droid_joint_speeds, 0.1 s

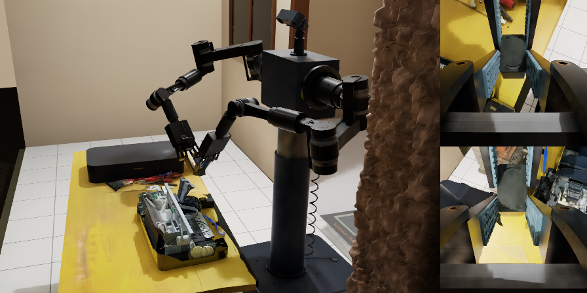R joints -13 65 -61 123 71 -83, 425 -42 126, -22 60 -77, 94 33 0, 30. L joints 8 57 -106 -81 53 -4, 413 -7 140, 19 -53 -82, -94 -34 0, 30. Camera 950 1675 873, -32 -88 -34, -94 35 0

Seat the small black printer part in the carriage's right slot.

[0.00, 0.00, 0.00, 0.00, 0.00, 0.00, 0.68, 0.00, 0.00, 0.00, 0.00, 0.00, 0.00, 0.71]
